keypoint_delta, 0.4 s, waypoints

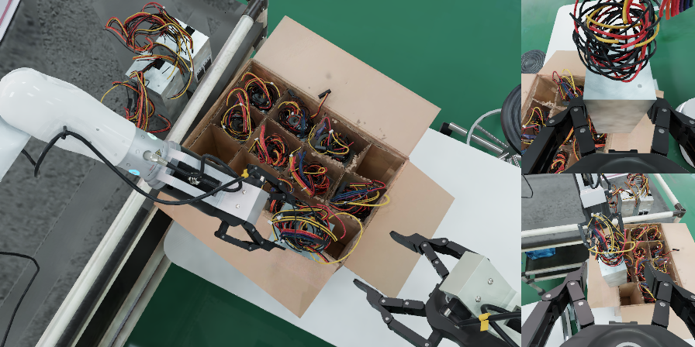R 143 656 90, -63 58 52, 64 -1 77, 70. L 46 839 167, 75 62 -24, -42 16 -89, 63. Camera 1070, 0 96 29, 100 0 0

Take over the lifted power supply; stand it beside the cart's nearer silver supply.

R500500500497500497503500504 L351492505542479561487503494
